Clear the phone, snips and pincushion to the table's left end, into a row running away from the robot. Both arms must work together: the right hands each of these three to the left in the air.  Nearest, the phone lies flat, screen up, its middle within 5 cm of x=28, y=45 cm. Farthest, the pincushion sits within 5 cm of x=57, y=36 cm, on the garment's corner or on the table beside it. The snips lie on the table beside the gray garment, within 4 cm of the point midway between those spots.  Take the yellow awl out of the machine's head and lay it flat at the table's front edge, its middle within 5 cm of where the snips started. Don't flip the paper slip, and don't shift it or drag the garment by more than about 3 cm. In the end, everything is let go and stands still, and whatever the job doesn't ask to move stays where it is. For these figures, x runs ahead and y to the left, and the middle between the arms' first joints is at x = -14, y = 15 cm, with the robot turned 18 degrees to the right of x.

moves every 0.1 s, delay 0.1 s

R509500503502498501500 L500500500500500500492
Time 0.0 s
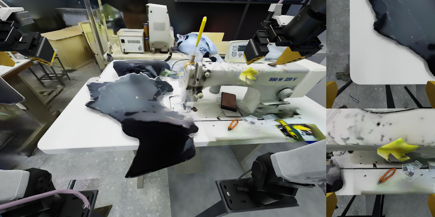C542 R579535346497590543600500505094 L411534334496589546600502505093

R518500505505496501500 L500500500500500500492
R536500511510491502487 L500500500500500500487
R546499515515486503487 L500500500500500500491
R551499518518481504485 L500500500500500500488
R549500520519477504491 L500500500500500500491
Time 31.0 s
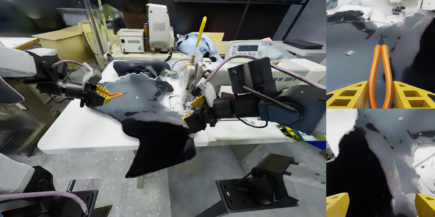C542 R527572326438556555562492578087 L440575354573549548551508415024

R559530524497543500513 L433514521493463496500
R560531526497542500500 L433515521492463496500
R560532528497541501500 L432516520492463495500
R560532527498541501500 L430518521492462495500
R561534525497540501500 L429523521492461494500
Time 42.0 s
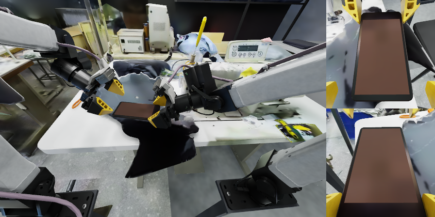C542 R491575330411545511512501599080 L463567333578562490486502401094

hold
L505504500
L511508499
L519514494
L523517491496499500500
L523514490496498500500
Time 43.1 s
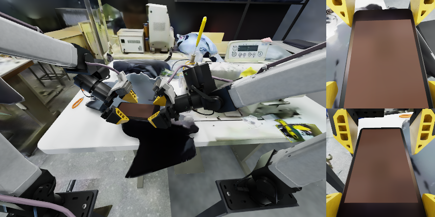C542 R491575330411545511513501599080 L474578333578562489487500401094

L500492496501499500467
L500491497502500500467
R500499498 L500491498503500500481
R500499498 L501492498503500500481
L500492498503500500481
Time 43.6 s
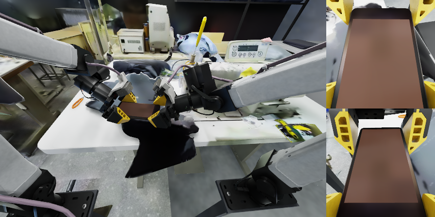C542 R491575330411545512513500599080 L474578332578562489488499401081

L501493499
L501494499
L501494499
L501495500
R500502500 L502496500
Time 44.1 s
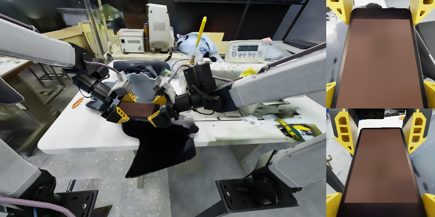C542 R491574330411544511512500599080 L474577332577563490488499401081

R500503500 L501497500
R500503500 L501497500
R500503500 L501497500
R500503500 L501497500
R500503500 L501498500
R500503500 L502498500
R500503500 L501498500
R500503500 L501498500
R500503500 L501498500
R501503500 L501498500
R501502500499500499515 L501498500
R501502500499500499515 L501498500
R503502500500500499511 L501498500
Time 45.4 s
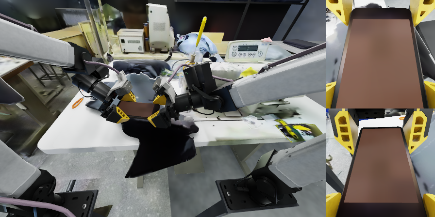C542 R491575329411545510512502599093 L475576331578562491486503401081

R504499502 L499503502497498500490
R527487496504503502500 L482505504495493501490
R549475491506506504500 L466504505495489501490
R559458484512514510489 L456506504496480501490
R556451481517519514489 L454508501498473501490
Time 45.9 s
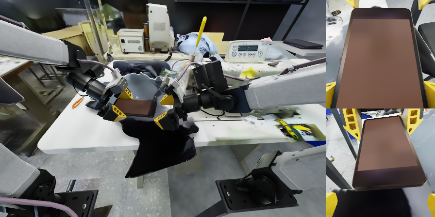C542 R503564324409537520521497598086 L466576333579561501498505400081

R553453486516524514485 L456508497497468501490
R554457500514528514490 L457508496493465500490
R554458520512531514486 L457511496490464500490
R555459532512532514490 L457513496489463499490
R551465545510532514487 L455515497489462499490
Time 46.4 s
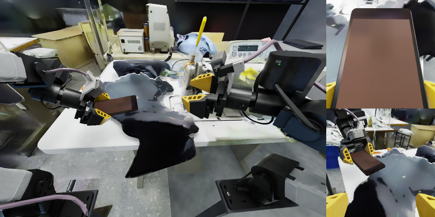C542 R521542324414510551549486586065 L451576333573559534535510407081

R548462551512531516491 L454516497489462498490
R544468557510530516488 L454517497489461498490
R542477563507529515492 L453517497489461498490
R534486560503526513493 L453517497489461497490
R529488555502523511500 L451517498490460497490
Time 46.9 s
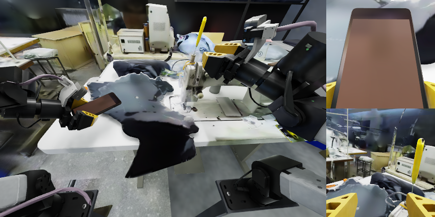C542 R534525345436480574577486562048 L434578333553558562572508431081

R520486540502517507500 L451518497491460496490
R514483528503513504500 L449518497491459496490
R511488515503510501500 L449519496491458496490
R511486507505508501500 L447519496491458496490
R510488503505507500500 L446519494492457496490
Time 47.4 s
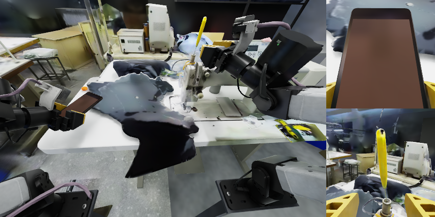C542 R537525356446479582584492554046 L417580334523558578595506468081

R509490502504506500500 L444519494493456496490
R508490502504505500500 L444524494493456496490
R507490501504505499500 L442528493493455496490
R506491501504504499500 L453539494493464496490
R505493500503503499500 L464548493492472495490
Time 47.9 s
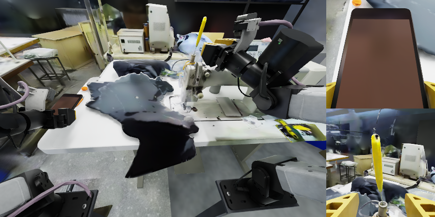C542 R538523357449477583586492551046 L399586336489557582599504511081

R504496500502502499500 L476545491492480495490
R503497499 L483536491492485496490
R501498499 L486522492494488498490
L487515493495489499490
L488512492496490500490
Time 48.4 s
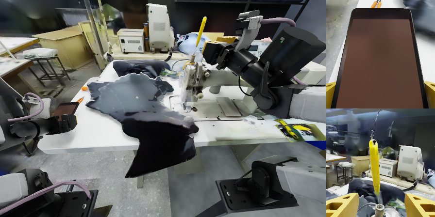C542 R538522357450476583586491550046 L397594335485560579598501518081

L488512493496491500490
L488512492495491500490
L488511493495491500490
L490509494496492500490
L492507495497494500490
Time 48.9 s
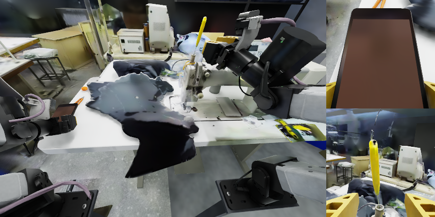C542 R538522357450476583586490549046 L395596334481562576597502523081

L495504497498496500490
L497501499
L498499500
hold
hold
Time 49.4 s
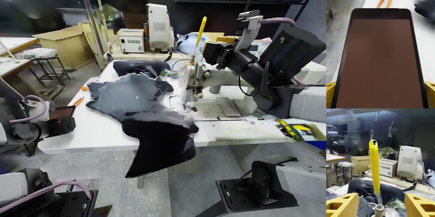C542 R538522357450476583586490549046 L394597333478563574596502526081

hold
R496498504 L500503500500501500506
R492495509501500499500 L500506500
R487493516501500499495 L501512499500500499500
R482495521501500498495 L503518497499500498500
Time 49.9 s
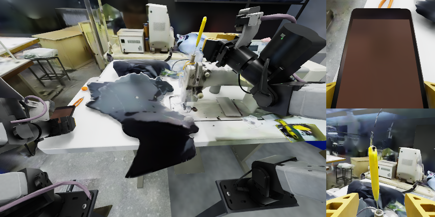C542 R536519360449475582586490550043 L393599334478562575596502526081

R482496521500501497493 L504520496499500497500
R484496520500501497495 L504519496499500496500
R488498515 L503514497499500497500
R491501511 L503509497499500497500
R494504506 L503505498
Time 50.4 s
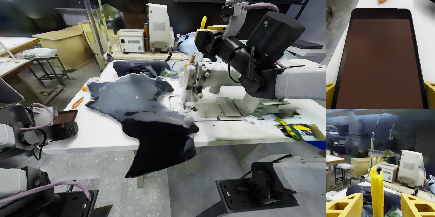C542 R531516365449475582586487550037 L393604333478564574596501528081

R496504504 L503503499
R497506504499501499495 L503502499501501498514
R496506504499500499495 L503501499500501498514
R496506504499500499492 L504502498500501498509
R497505503499500499492 L504503498
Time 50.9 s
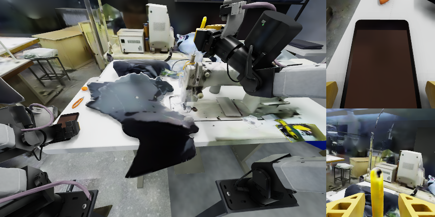C542 R531517366449475583586487549028 L393604333478563575596500528094

R498504502500500499492 L503503498
R499502500500500500492 L503503498
R499502500500500500492 L502503498
R499502500499500500492 L501502499
R500502500499500500492
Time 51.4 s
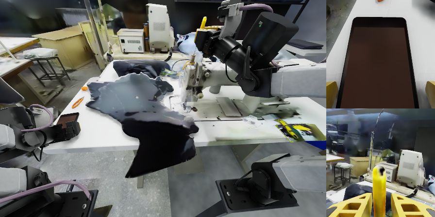C542 R530517366449475582586487549013 L394604333480563575596499527094

R500502500499500500494
R500502500499500500495
R500502500499500500495
R501502501499500500495
R501502501500500500495
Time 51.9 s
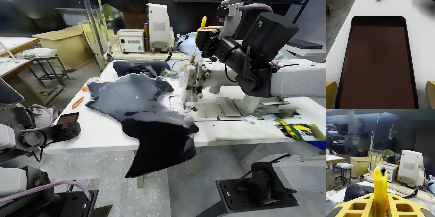C542 R530517366449475582586487549010 L394605333480563575596499527094

R501502501500500500506
R501502501
R501502501
R501497500
R500491500
R500479499
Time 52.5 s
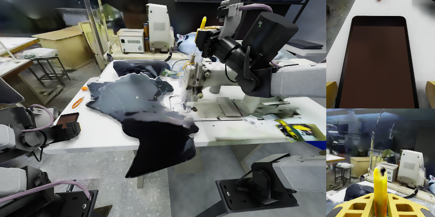C542 R529517367449477583586487550010 L394605333480563575596499527094

R500467497
R501455495
R503445491505501502500
R505454491506501502500
R505469491506501502500
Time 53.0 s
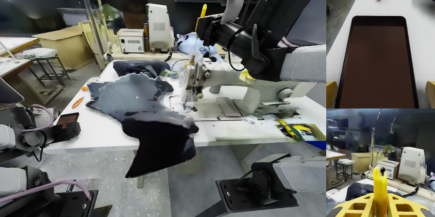C542 R529506367449479583586487550010 L394605333480563575596499527094

R503484494504501501500
R502490496
R502490496
R502490496
R501491496
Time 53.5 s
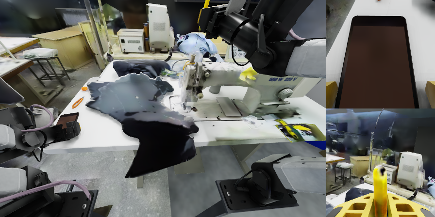C542 R530505367449477583586487549010 L394605333480563575596499527094

R501492496
R501495497
R500498498
hold
hold
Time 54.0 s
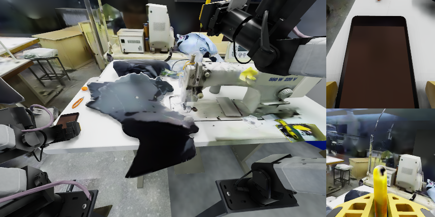C542 R530503366450475583586486548010 L394605333480563575596499527094

hold
R502505490497498494500 L498487503501501502500
R504510480494498489500 L495474507502502505500
R509514465493496481500 L496454503503502505500
R512517455492494475500 L496437501505502506500
R516526456492493472500 L497429498507501506500
R517531461493491471500 L499432496507501505500
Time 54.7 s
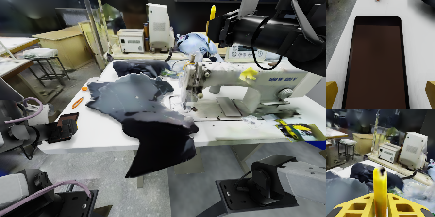C542 R536515350445511583579474556010 L396592328480567571596499528094

R518543469492490470500 L500450497506501503500
R518550473491489469500 L499463500506501502500
R519553477490489469500 L499476503504502502500
R520556480490489469500 L500481504504502502500
R523556485491488470500 L499482506504502503500
